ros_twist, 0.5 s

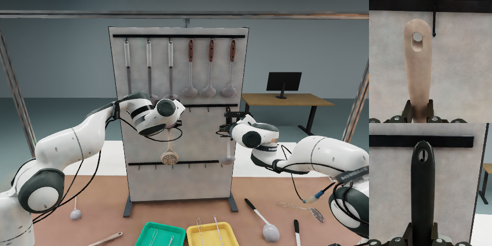R 654 -230 607, 97 6 -24, 6 -100 0, 24. L 609 96 618, 82 6 -57, 8 -100 1, 20. Camera -394 -2 1057, 92 1 -38, 2 -100 0

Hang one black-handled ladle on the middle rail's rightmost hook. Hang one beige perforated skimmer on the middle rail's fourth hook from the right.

right_twist: {linear: {x: 0.023, y: 0.000, z: -0.016}, angular: {x: 0.00, y: 0.02, z: 0.00}}
right_gripper: {position: 0.000}
left_twist: {linear: {x: 0.012, y: -0.015, z: -0.003}, angular: {x: -0.01, y: 0.03, z: -0.01}}
left_gripper: {position: 0.000}
